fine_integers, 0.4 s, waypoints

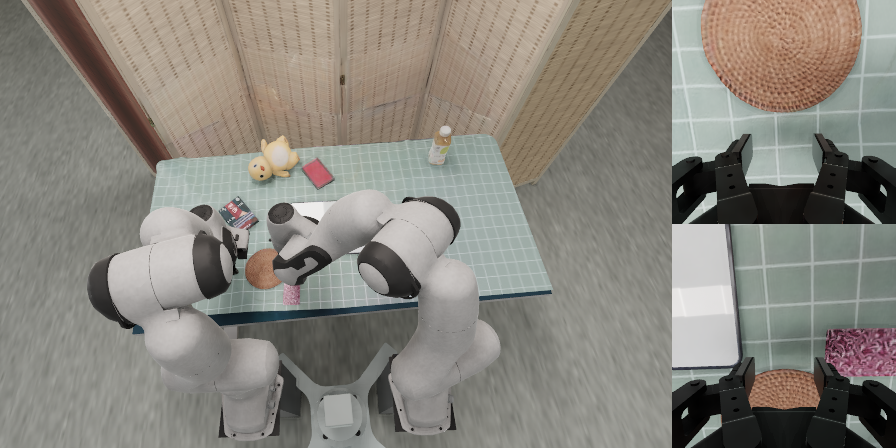R 364 137 59, 0 4 -100, -100 2 0, 49. L 369 328 56, 0 -3 -100, -100 2 0, 50. Camera -139 -21 1235, 48 1 -88, -3 -100 -2
36444,13718,5908,-21798,22229,345,4947,36907,32754,5647,21851,-22241,372,4966

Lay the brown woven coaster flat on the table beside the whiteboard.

36655,13867,4827,-21803,22212,312,5000,37032,32770,4734,21858,-22239,383,5000
